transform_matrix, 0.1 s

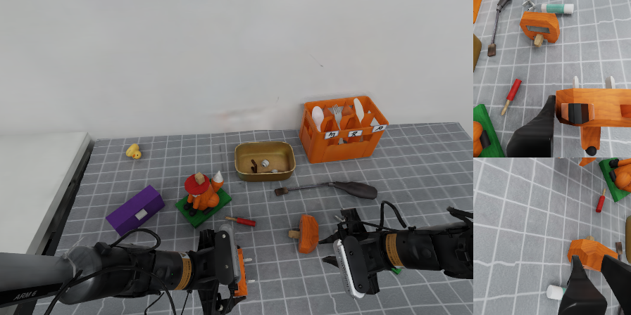R 216 -122 89, 29 55 -79, 88 17 45, 26. L 183 61 80, 20 -62 -76, -98 -9 -18, 82. Camera 11 42 616, 66 2 -75, -1 -100 -3
right matrix: -0.377 0.878 0.293 0.216 0.820 0.170 0.546 -0.122 0.430 0.446 -0.785 0.089; gripper: 0.026
left matrix: -0.043 -0.979 0.199 0.183 -0.782 -0.091 -0.617 0.061 0.622 -0.182 -0.762 0.080; gripper: 0.082

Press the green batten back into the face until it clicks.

right matrix: -0.404 0.843 0.357 0.221 0.889 0.268 0.373 -0.153 0.218 0.467 -0.857 0.071; gripper: 0.032
left matrix: 0.009 -0.979 0.205 0.182 -0.777 -0.136 -0.614 0.073 0.629 -0.154 -0.762 0.079; gripper: 0.041
